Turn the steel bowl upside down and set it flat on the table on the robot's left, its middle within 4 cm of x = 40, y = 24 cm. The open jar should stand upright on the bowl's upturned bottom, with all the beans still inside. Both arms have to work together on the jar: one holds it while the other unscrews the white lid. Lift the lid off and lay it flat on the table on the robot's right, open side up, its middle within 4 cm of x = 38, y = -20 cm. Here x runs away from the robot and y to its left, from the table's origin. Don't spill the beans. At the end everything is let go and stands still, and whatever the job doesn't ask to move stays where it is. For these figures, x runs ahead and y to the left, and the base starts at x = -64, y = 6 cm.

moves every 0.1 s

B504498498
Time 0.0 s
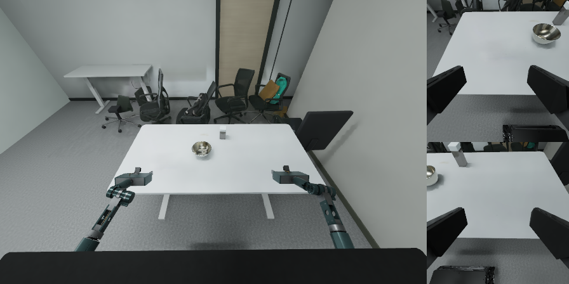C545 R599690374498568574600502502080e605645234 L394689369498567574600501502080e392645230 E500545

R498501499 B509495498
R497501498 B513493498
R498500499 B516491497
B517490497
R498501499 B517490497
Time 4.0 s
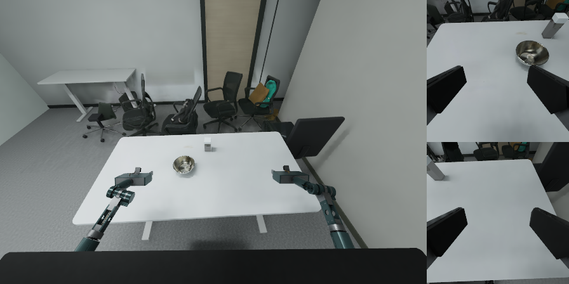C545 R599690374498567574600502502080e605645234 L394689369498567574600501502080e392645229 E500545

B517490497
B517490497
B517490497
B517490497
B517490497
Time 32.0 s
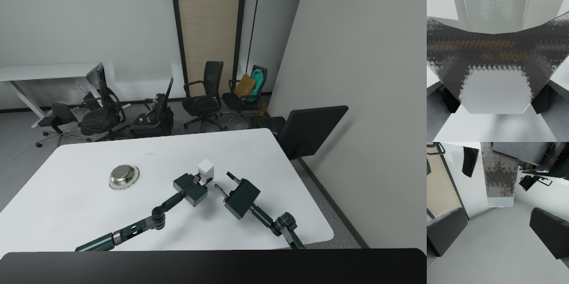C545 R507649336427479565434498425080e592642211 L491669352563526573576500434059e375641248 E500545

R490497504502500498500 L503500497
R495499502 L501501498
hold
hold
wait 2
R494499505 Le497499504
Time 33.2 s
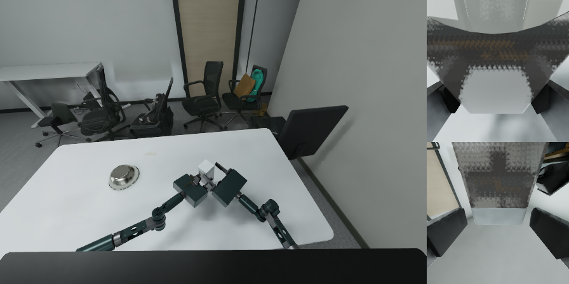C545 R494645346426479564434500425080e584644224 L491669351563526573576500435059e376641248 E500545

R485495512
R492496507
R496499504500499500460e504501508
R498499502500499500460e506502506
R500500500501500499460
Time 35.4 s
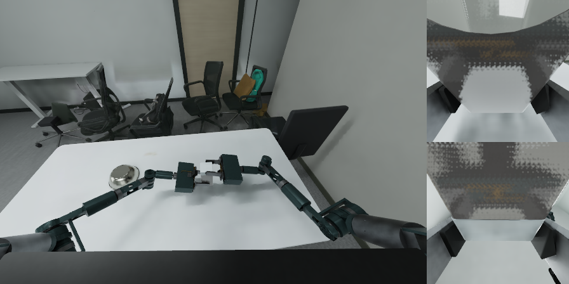C545 R489644349403479493508500400059e593630281 L492671348596527507507499400059e373628277 E500545

R499497504500492500490 L500499503500508500490
R499497501500496500490 L500500502500504500490
L500499502
hold
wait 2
R500494500
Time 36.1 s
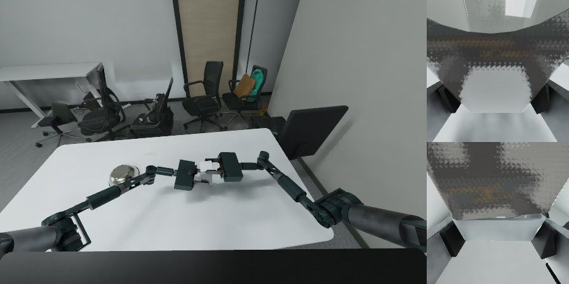C545 R489643350403478485515500401059e590625288 L492670349596527500500499400059e376626281 E500545

R500487500
R501479500
R501472500
R512479501 L495501501500499500490
R524488502 L490501501
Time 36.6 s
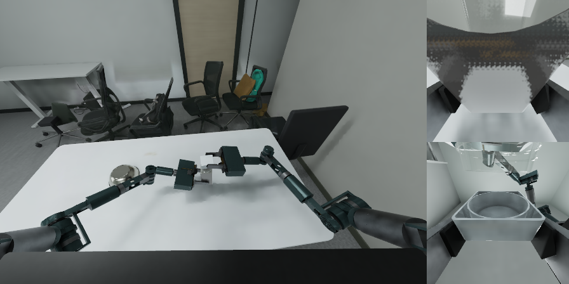C545 R490632350403479485515501401059e595627285 L492669349596526500500499400059e375626281 E500545

R523498505495501499490 L477500503500497500490
R519506507489502499490 L464501505500494500490
R509511509476504499490 L451502506500493500490
R501515512465505499490 L443500508500492500490
R494519511457506499490 L439500509500491501490
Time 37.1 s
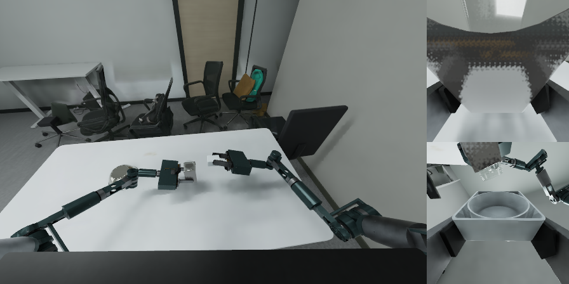C545 R497636356402478502508457410059e603631279 L467669353596526512512500401059e361625271 E500545

R488521512452507498490 L439501508500491501490
R485522510451507499490 L440500507500491500490
R484522510452507501490 L438500507500491500490
R484523510452508505490 L438499508500491501490e473487481
R483524511452509507490e508496504 L438499508500491501490e475486483
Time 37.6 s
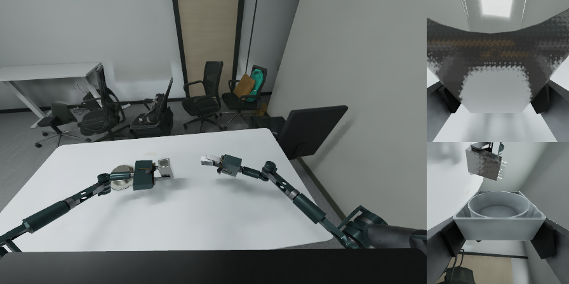C545 R489648363406493532502402482059e607634273 L435667357592526528529500404059e346621259 E500545

R483525511453509511490e503496507 L438499507499492500490
R482525508455510513490 L439499507499492500490
R484525512456513515490 L439498509500491501490
R483527510457514518490 L439498508500491501490
R483527511458516520490 L439499507500491501490
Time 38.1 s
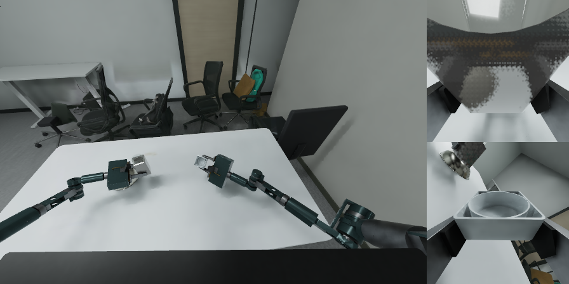C545 R481661371417505556535427559059e602633275 L402666361587526542544499410059e337615251 E500545

R482528510459517520490 L438501508500491500490
R484530509463516519490 L443503508500492500490
R485532509466514518490 L445505508500492501490
R487533507473511514490 L453508507500493501490
R490533505479509510490 L460511506500494500490
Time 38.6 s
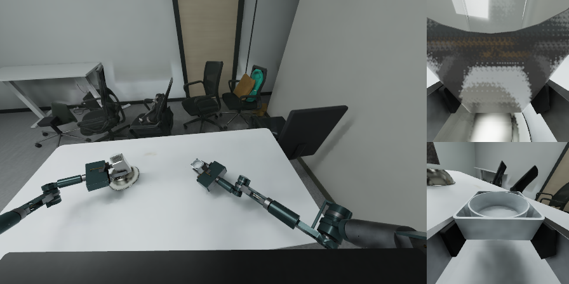C545 R474678375430521568566483573059e588633274 L375668364580527553555500417059e335612250 E500545

R494530503486506508490 L471514505500496500490
R497528502493503504490 L481516504500497500490
R498518502496502502490 L491512502
R499510500 L497508501
R500505500 L499504501
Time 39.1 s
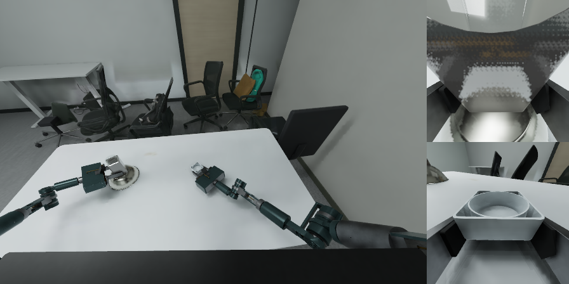C545 R472690377432526569571500570059e578632274 L366673366578526557559500419059e337614254 E500545

R500503500 L500503500
hold
hold
hold
hold
R500501500500500500522 L500500500500500500522
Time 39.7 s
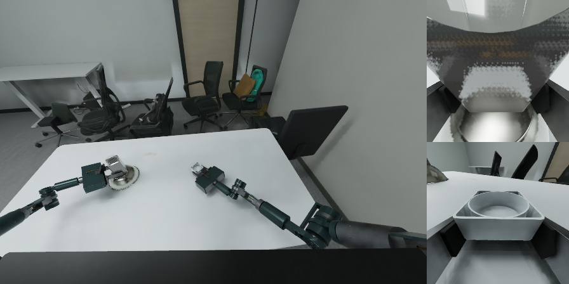C545 R472690377432526569571500570063e578632273 L366673366578525557559500419063e338614255 E500545

R500501500500500500522 L500500500500500500522
R504498496500500500514 L495498497500500500513
R508496492 L491496494
R516490484 L482490487
R523484477 L474483482
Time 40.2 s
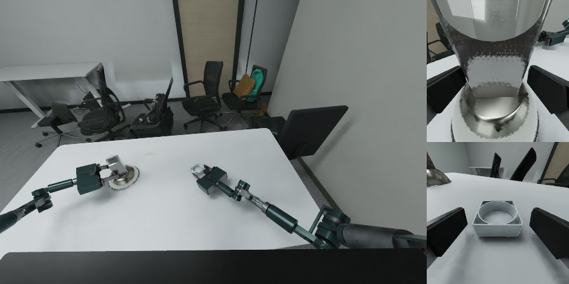C545 R476687373432526569571500570080e585635271 L362672363578525557559500419080e336612252 E500545

R525480474 L471478480
R525476473 L471474479
R520477479 L476476483
R516481486 L482480488
R511489492 L489487492
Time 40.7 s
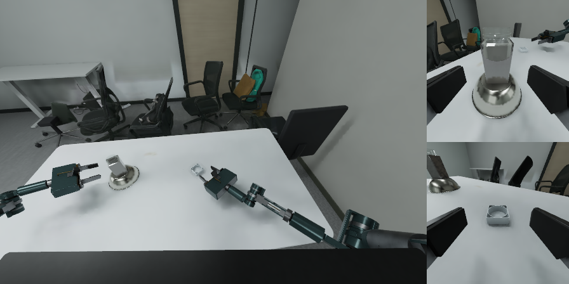C545 R487674362432525569571499570080e608637266 L348658353578526557559500419080e328604243 E500545

R506493495 L494492495
R503496498 L497496498
hold
hold
hold
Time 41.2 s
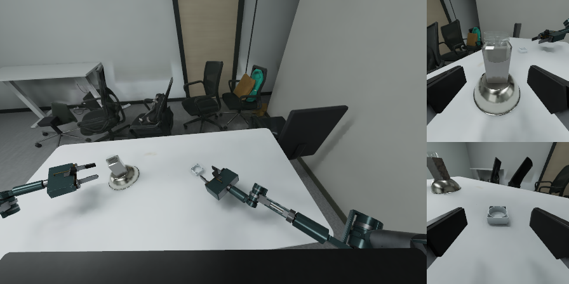C545 R489672360432526569571499570080e610636266 L348657352578526557559500419080e327603241 E500545

hold
hold
hold
hold
hold
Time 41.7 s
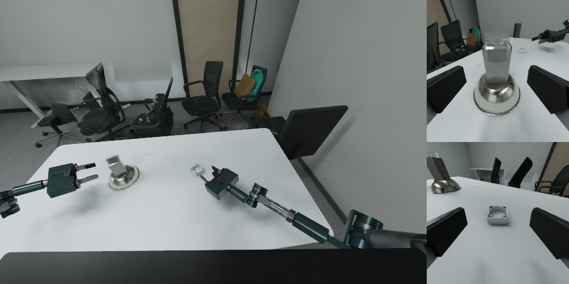C545 R489672360432526569571499570080e610636266 L347657352578526557559500419080e327603241 E500545

hold
hold
hold
hold
hold
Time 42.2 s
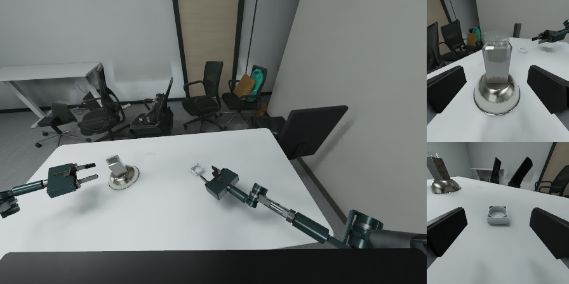C545 R489672360432526569571499570080e610636266 L347657352578526557559500419080e327603241 E500545

done
